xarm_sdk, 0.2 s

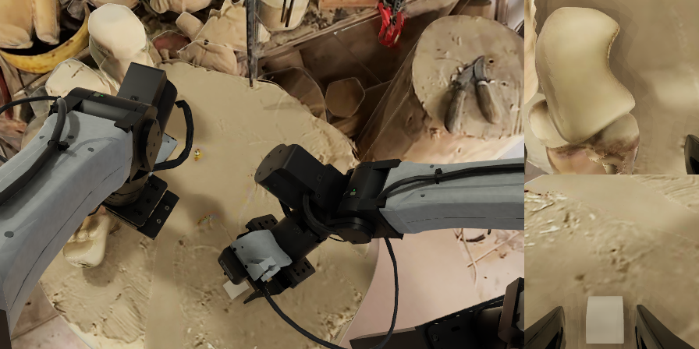R 170 34 25, -26 67 -69, 94 33 -3, 45. L 324 179 49, 16 20 -97, -65 -72 -25, 98. Camera 86 119 615, 36 -25 -90, -29 -95 14
right.set_servo_cartesian([169.7, 34.1, 24.5, -177.7, -46.1, 107.7])
right.set_gripper_position(394)
left.set_servo_cartesian([324.1, 179.3, 49.3, -165.3, 0.8, -42.1])
left.set_gripper_position(850)

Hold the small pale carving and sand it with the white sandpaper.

right.set_servo_cartesian([171.5, 34.2, 16.0, -178.8, -45.4, 107.5])
right.set_gripper_position(390)
left.set_servo_cartesian([326.7, 184.2, 37.4, -165.4, 0.4, -41.4])
